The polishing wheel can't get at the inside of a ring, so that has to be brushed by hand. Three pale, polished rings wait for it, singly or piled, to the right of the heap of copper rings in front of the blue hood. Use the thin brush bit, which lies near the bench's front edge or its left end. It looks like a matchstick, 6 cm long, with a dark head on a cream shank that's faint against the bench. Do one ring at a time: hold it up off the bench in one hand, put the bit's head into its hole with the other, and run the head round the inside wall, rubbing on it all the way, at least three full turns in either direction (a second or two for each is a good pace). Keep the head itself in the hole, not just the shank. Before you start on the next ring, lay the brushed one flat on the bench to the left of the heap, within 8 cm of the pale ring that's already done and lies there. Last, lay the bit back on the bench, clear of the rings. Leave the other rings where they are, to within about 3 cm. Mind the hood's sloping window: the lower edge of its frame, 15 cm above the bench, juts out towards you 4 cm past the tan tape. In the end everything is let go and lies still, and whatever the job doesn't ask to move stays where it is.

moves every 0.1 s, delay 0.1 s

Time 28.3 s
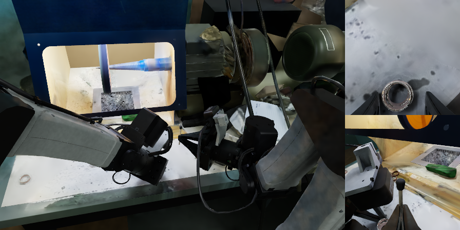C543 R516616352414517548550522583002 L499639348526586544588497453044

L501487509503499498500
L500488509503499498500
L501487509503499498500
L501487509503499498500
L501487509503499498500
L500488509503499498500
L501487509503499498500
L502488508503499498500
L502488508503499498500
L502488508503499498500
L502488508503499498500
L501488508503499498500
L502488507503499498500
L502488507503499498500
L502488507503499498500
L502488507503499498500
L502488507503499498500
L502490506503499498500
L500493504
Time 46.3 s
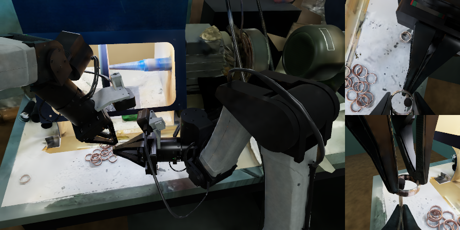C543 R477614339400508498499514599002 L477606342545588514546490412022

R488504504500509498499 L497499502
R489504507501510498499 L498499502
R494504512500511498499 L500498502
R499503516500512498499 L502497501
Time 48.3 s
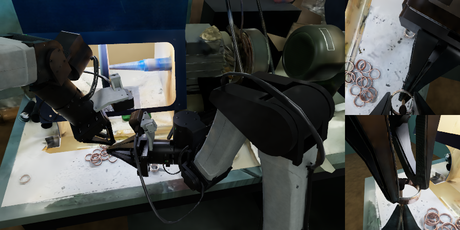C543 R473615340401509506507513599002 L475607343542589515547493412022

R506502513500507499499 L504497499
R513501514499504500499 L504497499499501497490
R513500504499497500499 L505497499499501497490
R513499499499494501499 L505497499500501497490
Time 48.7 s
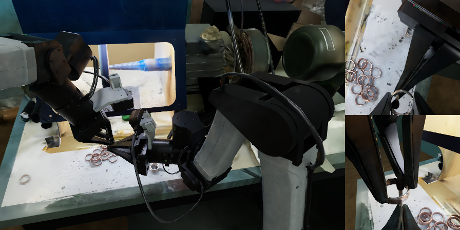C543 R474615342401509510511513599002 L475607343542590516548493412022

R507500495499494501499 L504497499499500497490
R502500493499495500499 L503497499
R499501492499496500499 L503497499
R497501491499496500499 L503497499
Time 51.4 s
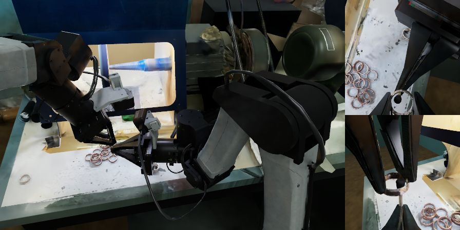C543 R476616341401510505506515599002 L476606343544589514547491412022

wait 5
R499506494497499499499
R497512488494497497499
R498518488491498495499
R500522489490499493499
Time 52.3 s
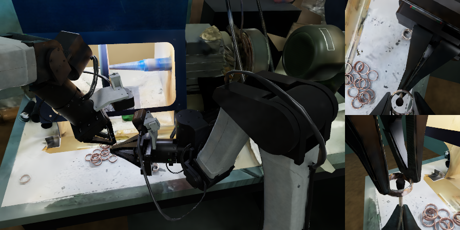C543 R475616340401511504505516599002 L476606343544589515547491412022

R501519493491500494499
R502516494493501495499
R512509498497501497499 L488501499501497501490
R523505501499502498499 L476501498502493502490
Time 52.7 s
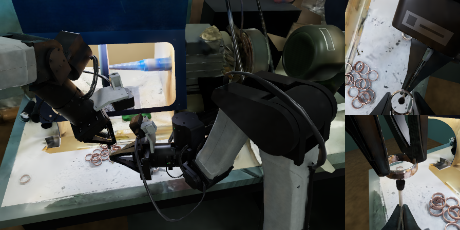C543 R475620338401516502505523597002 L476606343544589515547491412022

R533501508501508499499 L465504494502488503490
R539499516503514499499 L455509491502485503490
R532500515502514499499 L461513491501486503490
R530501519502516498499 L460518491500486503490
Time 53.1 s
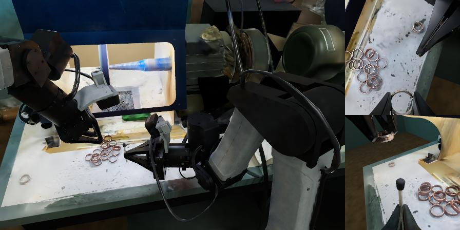C543 R484620341402517510513522597002 L467605342542588522556494417022

R530501524501518498499 L458522490500485502490
R532501528501519498499 L455524490499484502490
R532502530501520498499 L454524489499483502490
R533503530500521498499 L455525490500483502490
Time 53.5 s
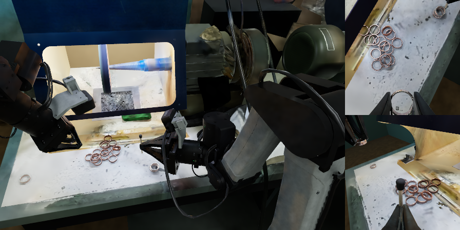C543 R493619348405517525528519594002 L455608341538587531568496427022

R533503528499521498499 L456525489500483502490
R532502528498520498499 L456525489499483502490
R532502528498520499499 L456525488499483501490
R530504525497519499499 L459524489499484501490
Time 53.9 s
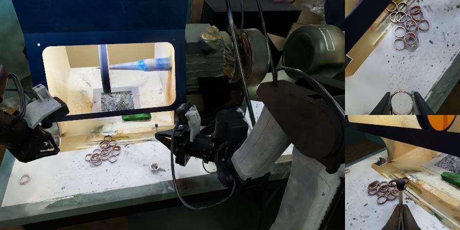C543 R502618356411518543545517588002 L441613340531587539580499440022

R525505521497516499499 L460525493499484501490
R520503517498513500499 L459525498499484501490
R517502515498511500499 L459527499498484501490
R513502511498508500499 L461531503496483500490
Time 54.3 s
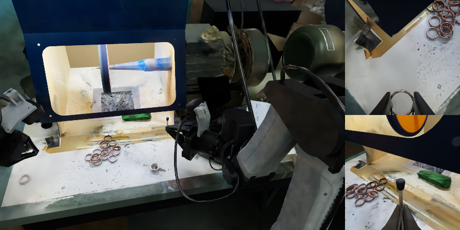C543 R508618362418519554556516581002 L427616342523585548589502454022

R509501508498506501499 L463533508496483500490
R506501506498505501499 L467531509496483500490
R504503504497503501499 L472538506496482499490
R502505503496501501499 L476544505496482499490
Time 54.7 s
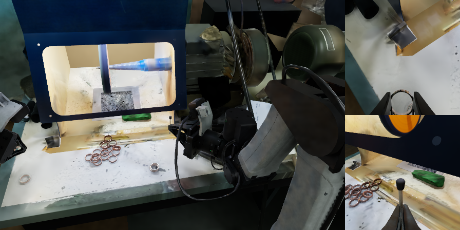C543 R509618363419519556559516580002 L416622348515583553595504468022

R502505503496501501499 L484541496494485498490
R503504504496501501499 L494543489492489498490
R503503504497502501499 L498540490494492499490
R502501505 L499539490494494499490
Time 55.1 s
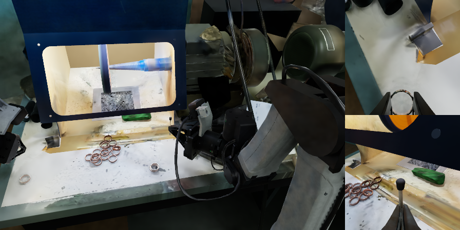C543 R509619363419520556559517579002 L411629352509582556598504479022

R502501505 L501537487493496499490
R502501505 L502528487494497499490
R502501505 L502521487494498500490
R502501505 L503519487494498500490
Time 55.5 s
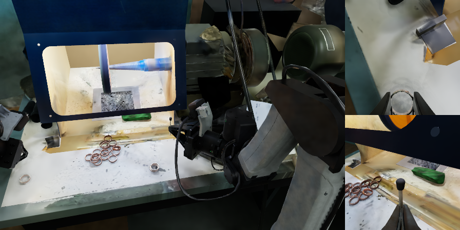C543 R509619363419521555559517579002 L411635353508583556598503482022

R502501505 L503518488495499500490
R502501504 L502518488495499500514
R502502503 L502518487495499500514
R502503502 L502518487495499500512
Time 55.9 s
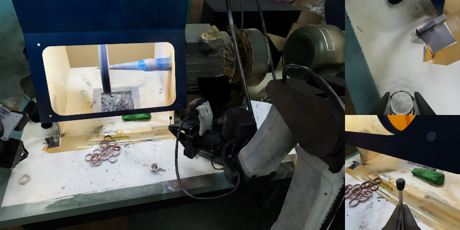C543 R509618363419520556559518579002 L411635353507583556598503483029

R502503502 L502518487495499500500
R502503502 L502518488495499500500
R502503502 L502518488495499500500
R501503502 L503505490496500499500
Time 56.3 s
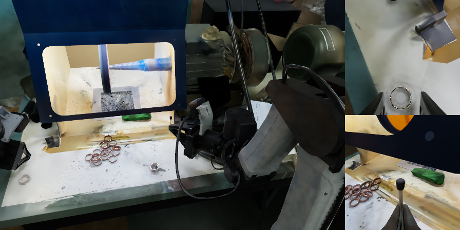C543 R510618363419520556559518579002 L411636352507583555598503483035

R501503502 L504492493498500498500
R501502501 L505477491499502498500
L504459495502503500500
L501455502506503501500
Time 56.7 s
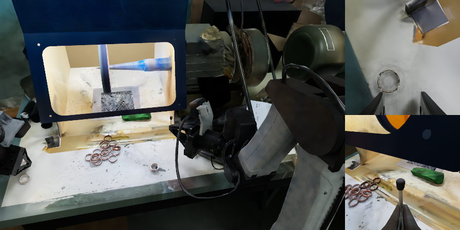C543 R510619363420520556559519578002 L413638347510587549598498483035

L509463499507504503500
L521477487505505502500
L532485478503505501500
L536496470500505500500
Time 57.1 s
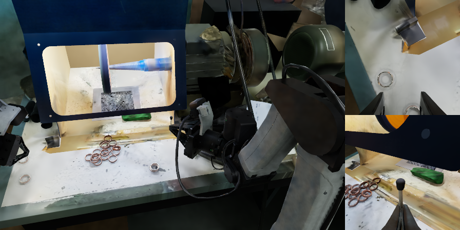C543 R510619363420520556559519578002 L417624346511584554598501479035

L536502468498504500500
L535505468498502500500
L522505476
L523506480498499500505
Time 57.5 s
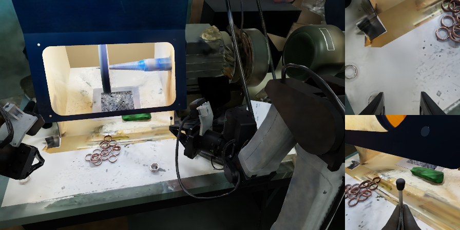C543 R510619363420520556559519578002 L430622338515583554596501471035

L528507481497500501505
L536507478497501500500
L522506483
L521507488497497501500
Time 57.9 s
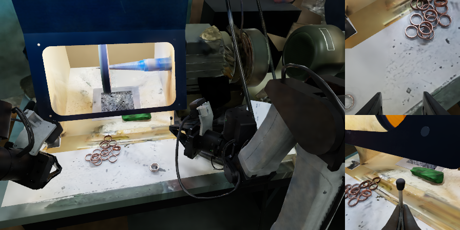C543 R510619363420520556559519578002 L442621333519582554594501466039

L527508491497498501500
L535508492498499501500
L521507494498497501500
L520506496499496502500
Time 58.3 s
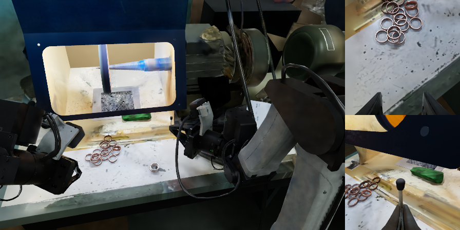C543 R510619364420520556559519578002 L454621331522583552592500462039

L524507497499497502500
L533506498499499502500
L520505500499497502500
L522500504501496502500
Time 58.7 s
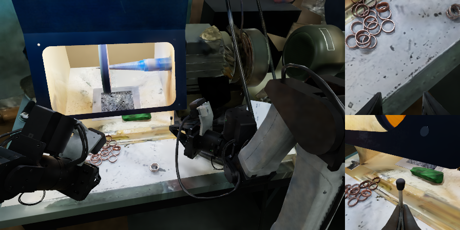C543 R510619364420521556560519578002 L465623329523584549591499458039

L529494508503497501500
L538493509503499500500
L524494509503497500500
L522494517503497501500
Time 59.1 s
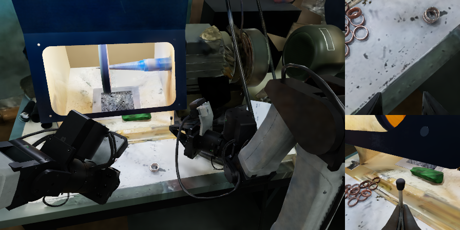C543 R510619364420520556560519578002 L476624328524585548590499456039

L526494524503498501500
L534494529504500501500
L523495521503499500500
L521496523503500501505
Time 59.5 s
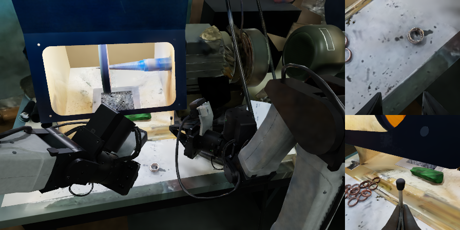C543 R510619364420520556560519578002 L485624334525584548589500454039

L524496528503500501505
L529496532503501501500
L521497525503501501500
L515504520503501500500
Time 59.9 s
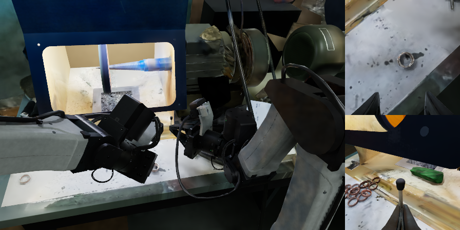C543 R510619364420520556560519578002 L493624341525584547588500453044

L512510516503502500500
L510514514502502501500
L509513511501502502500
L508509511502502502500
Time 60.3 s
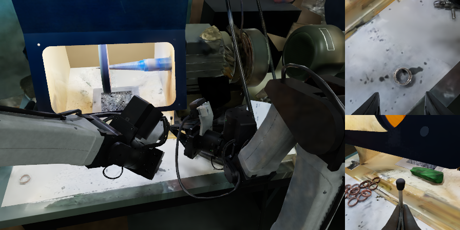C543 R510619364420520556560519578002 L497628345526584548588500453044

L507504510503502501500
L505504508503503501500
L504505507502503501500
L503508505502503501500
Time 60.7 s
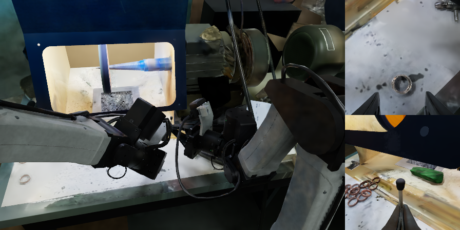C543 R510619364420520556560519578002 L498630347527583549588500452044

L502510505501502501500
L501510504
L499510502500502502500
L499507502
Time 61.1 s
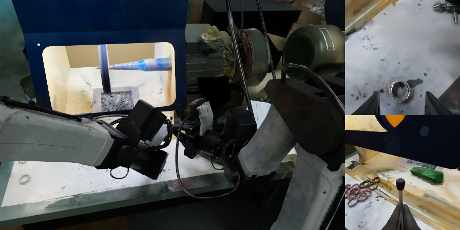C543 R510619364420520556560519578002 L499631348528583549587500451044

L498505501
L497505501
L497506501
L497506501
L497506501
L497506501
L497506501
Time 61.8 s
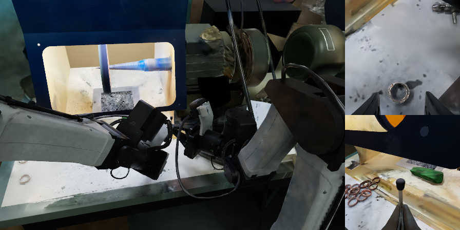C543 R510619364420520556560519578002 L500631348528582549587500450044

L497505500
L497505500
L497505500
L497505500
L497505500
L497505500
L496504500
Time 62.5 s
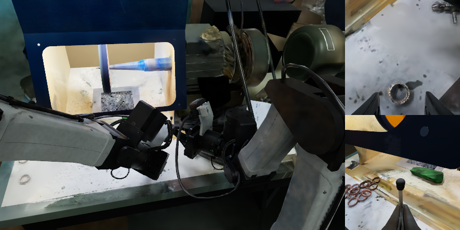C543 R510619364420520556560519578002 L500632348528582549587500450044

L496504500
L497503500
L497503499
L497503499
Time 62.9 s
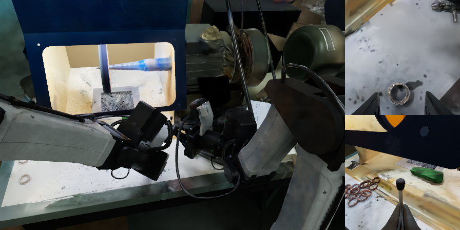C543 R510619364420520556560519578002 L500632348528582549586501449044

L497503499
L497503499
L497503499
L497503499
L498503499
L499502499
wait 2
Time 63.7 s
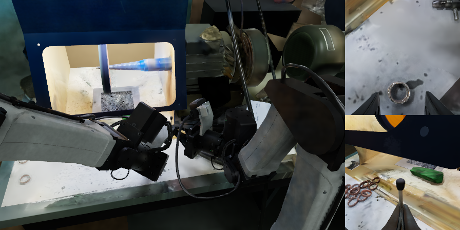C543 R510619364420520556560519578002 L500633348528583549586501449044

hold
L501500505501499501500
L503499511
L503502512
L504500514503499500500
L505496514504499499500
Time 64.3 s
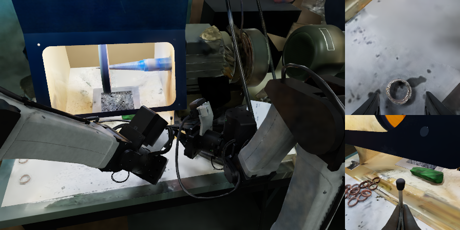C543 R510619364420520556560519578002 L500637347526585546586501449044

L503495513504499499500
L502494511503499499500
L501494509
L500496507501499500500
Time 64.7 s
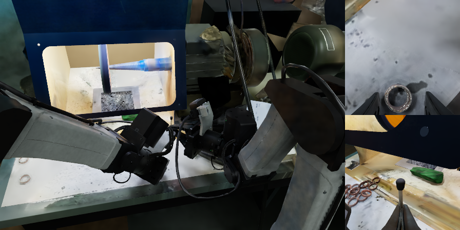C543 R510619364420520556560519578002 L500638348527584547586502448044

L499498504
L499498503
L499498503
L499498503
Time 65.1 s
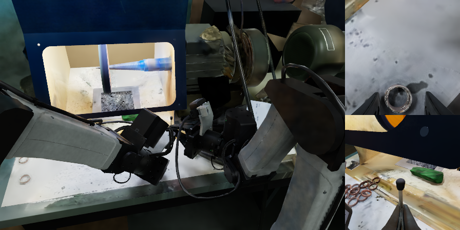C543 R510619364420520556560519578002 L500638348527584547586502448044

L498498503
L498498503
L498498503
L498498503
L498498503
L498498503
L498498503
L499498502
L499499502
L500499502
L500498501
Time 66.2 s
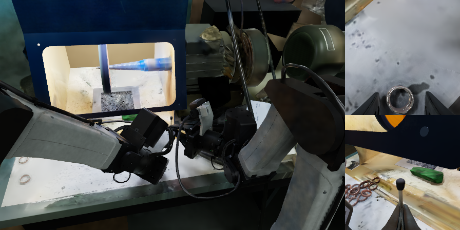C543 R510619364420520556560519578002 L500638349526584548586502449044

L500498501
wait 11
L501499501
L501499502
L501499501500500499460
L501498502500500499460
L501499501500500499479
L502499501500500499479
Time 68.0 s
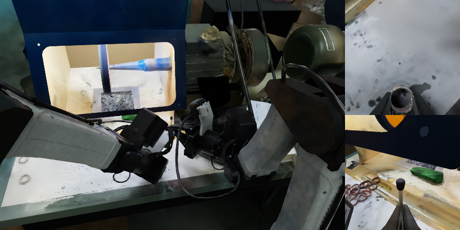C543 R510619364420520556560519578002 L500638349526584548586502449022

L502499501500500499479
L505484501501501498490
L508469500501502496490
L508468501502502496490
L509462493502505495490
L505463480500508497490
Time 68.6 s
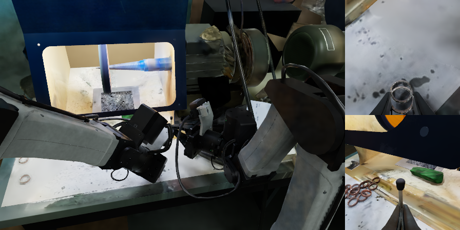C543 R510619364420520556560519578002 L498635348525585546586502449022

L504467476500510497490
L505470470500511497490
L504480459498513498490
L503486450497514499490
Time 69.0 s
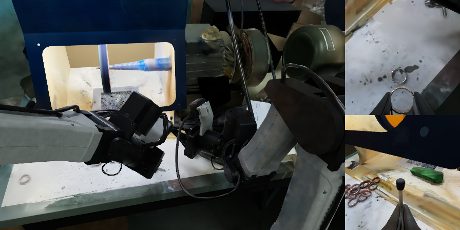C543 R510619364420520556560519578002 L497625342528584545584501445022

L505490462498512499490
R497500496500498500499 L502490463498511499490
R493500493500496500499 L499491458497512500490
R491501489500494501499 L496488451496513500490
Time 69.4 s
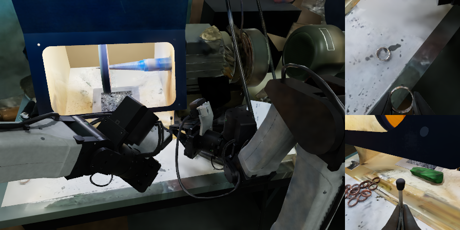C543 R510619364420520556560519578002 L496621331532585541579500438022

R492501490500495500499 L501489464498511498490
R487502483499492501499 L491488474498511498490
R481503476499489501499 L479489477497511499490
R477504469498486501499 L470485477497512499490
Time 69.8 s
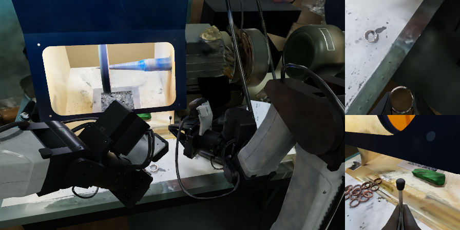C543 R508618363418519554557518580002 L493616321535586536574499432022

R483507472497488500499 L480486485499510498490
R482508469497487500499 L485490500499512498490
R478508464497485500499 L484495513497514499490
R474508458497483500499 L480492523497515499490
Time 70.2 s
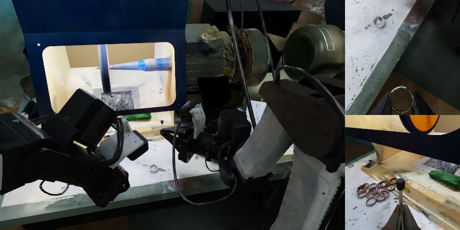C543 R503618358413518546549519585002 L483613320536587532570497429022

R481507466498487500499 L494488518500515497490
R482507467498487500499 L499488522502516495490
R481508465498486500499 L498491527500517496490
R477509459497483500499 L493494536499516496490
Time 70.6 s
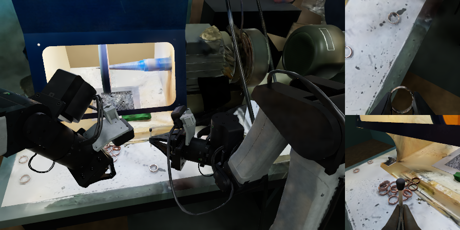C543 R496618350408517535538519591002 L476612327538589527565495424022

R483509466497486499499 L499494526501515496490
R485513470494488498499 L504485526502515496490
R485518471491488496499 L507476528501516496490
R487518475492490496499 L507478528502513496490
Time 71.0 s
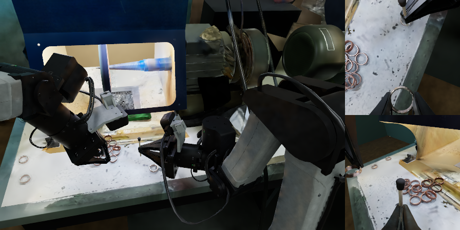C543 R491620343404518523527522594002 L473612337540590519557492418022

R485516476492489497499 L513480517502512495490
R481515476492488497499 L519480505501512496490
R476507482496487499499 L518483503501509496490
R475497490501488502499 L514488502501507496490
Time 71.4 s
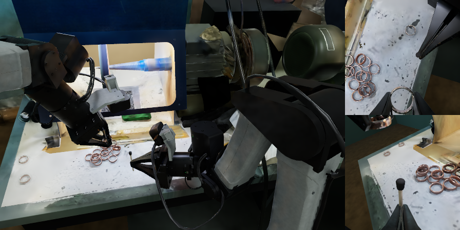C543 R486625337404524512520530593002 L474606342542589517551492414022

R478492496504490504499 L513494498500506496490
R482494495503491503499 L513495498500505496490
R485495493503492503499 L512495499500505496490
R488496493502493502499 L512495499500504496490
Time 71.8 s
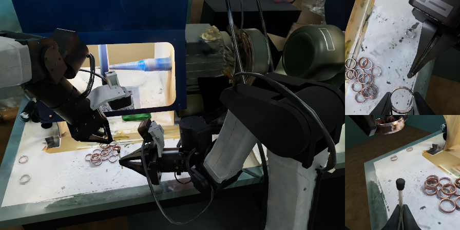C543 R480623338402521506512527595002 L474605343542589517549493413022

R490497493502494502499 L511497499500504497490
R490497494502495502499 L510499499500504497490
R490497495502496502499 L509501499500503497490
R490496496502496502499 L507502499499503497490
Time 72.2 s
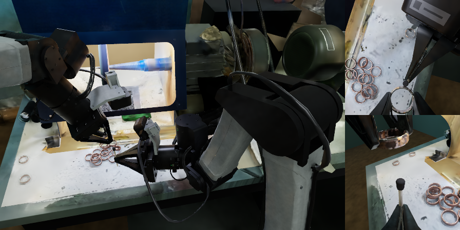C543 R477622339402519504509525596002 L474605343542589517549493413022

R490496497502497502499 L506504499499503498490
R492497496502497501499 L506504498499503498490
R494500495 L506504498499503498490
R496501495 L506504498499503498490
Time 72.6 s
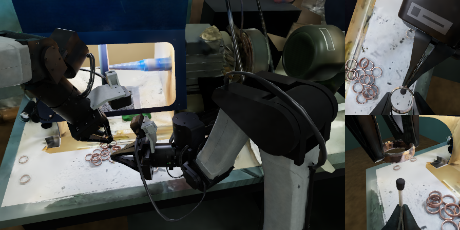C543 R475620339401516504507522597002 L474605343542589517549493413022

R497501495 L507505497498503498490
R497502494 L506505497498503498490
R497502494 L506504497498503498490
R497501495 L506503497499502498490
R497502494 L506503497499502498490
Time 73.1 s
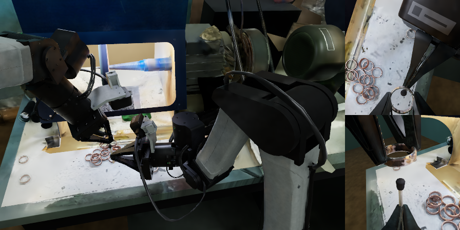C543 R475620339401516504507522597002 L474606343542589517549493413022

R497502495 L506503497499502498490
R497502494 L505503496498502498490
R497502494 L505503496498502498490
R497501495 L505503496498502498490
R497502494 L505503496498502498490
R497501494 L506503496498502498490
R497502494 L505503496498502498490
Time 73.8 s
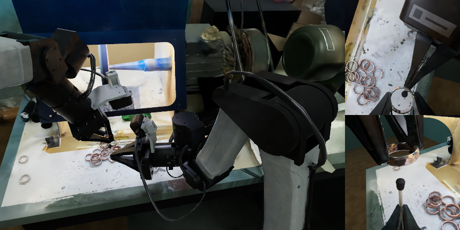C543 R475620339401516504507522597002 L474605344543589517549493413022

R497502494 L504503496
R497502495 L504503496
R497502494 L503502497
R497502494 L503502497
